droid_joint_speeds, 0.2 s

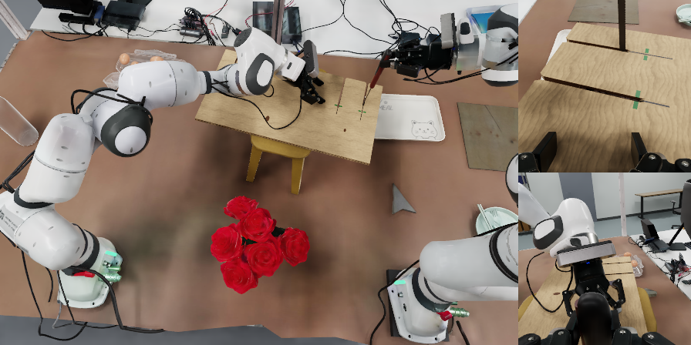R joints -7 0 2 -119 74 102 -112, 567 -326 434, 12 94 -33, 98 -16 -8, 32. L joints -31 52 -26 -68 -23 150 62, 575 -172 257, 7 -74 -67, -100 -9 0, 71. Camera -206 -18 1196, 44 3 -90, 9 -100 2

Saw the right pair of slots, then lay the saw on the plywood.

[0.01, -0.30, 0.01, -0.05, -0.01, 0.03, 0.04, 1.00, 0.00, 0.00, 0.00, 0.00, 0.00, 0.00, 0.00, 0.20]
